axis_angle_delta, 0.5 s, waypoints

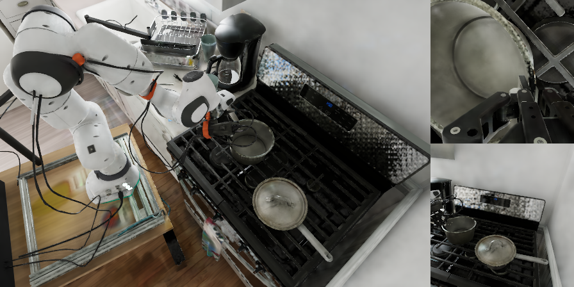R 460 -117 121, 30 -23 -93, -76 53 -38, 9. Camera 132 -601 976, 26 48 -84, 88 -47 0

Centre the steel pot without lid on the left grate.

position: 0.2 -0.1 2.0; rotation: 0.83 0.55 -0.10 0.6; gripper: 0.0
